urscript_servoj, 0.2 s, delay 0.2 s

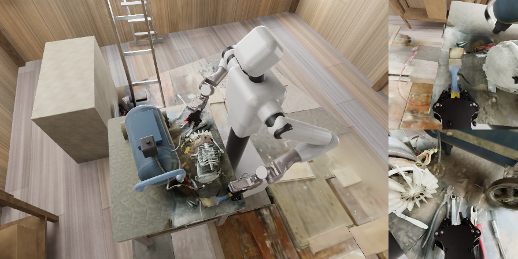R joints -47 45 -6 -133 18 32 4, 256 -164 34, 54 40 -74, 60 -80 0, 22. L joints 65 16 -20 -135 -27 32 -4, 226 330 35, 67 -5 -74, 2 -100 7, 21. Camera 515 597 1221, -19 -52 -84, -94 34 0
servoj([-0.8241, 0.7879, -0.1015, -2.3193, 0.3213, 0.5655, 0.0693]) # right
rq_move(176) # right
servoj([1.1339, 0.2796, -0.3526, -2.3598, -0.4637, 0.5633, -0.0637]) # left
rq_move(178) # left

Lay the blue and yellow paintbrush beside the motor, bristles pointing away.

servoj([-0.8261, 0.7869, -0.1114, -2.3030, 0.3164, 0.5448, 0.0678]) # right
servoj([1.1306, 0.2800, -0.3488, -2.3548, -0.4654, 0.5816, -0.0617]) # left
rq_move(255) # left
